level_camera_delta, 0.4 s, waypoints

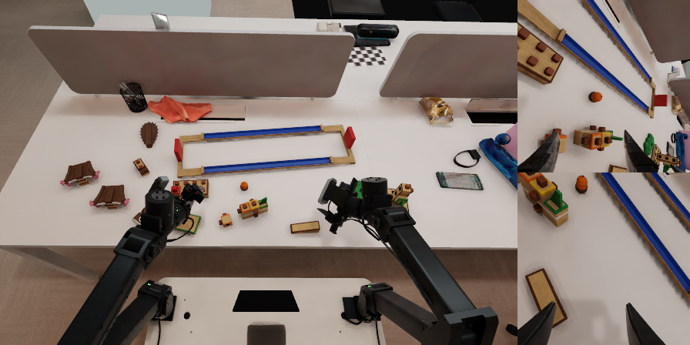R 222 768 378, -55 67 50, 46 -26 85, 54. L -170 727 372, 30 55 78, 55 -77 33, 54. Camera 915, 2 85 53, 100 -2 0

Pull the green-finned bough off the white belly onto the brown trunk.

R451522521482448504499 L547502517460482468499
